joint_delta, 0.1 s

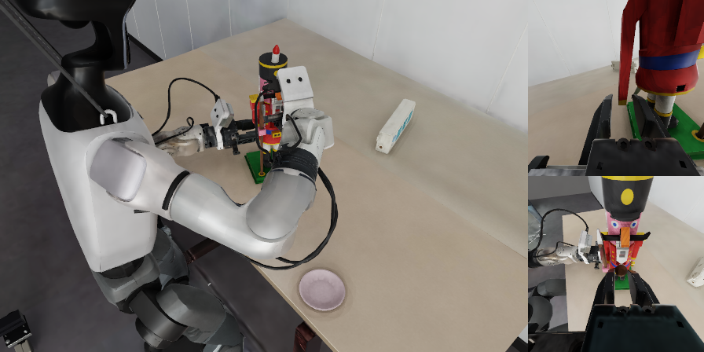R joints -59 -70 35 -11 66 34 38, 311 -47 185, 26 83 -50, 96 -30 1, 18. L joints -4 8 -11 -12 7 5 -5, 345 80 70, 95 -30 -1, -30 -94 -19, 27. Camera -66 -547 624, 40 61 -69, 83 -56 0

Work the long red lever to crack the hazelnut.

R500500500500500500500487 L489497500510503501503501
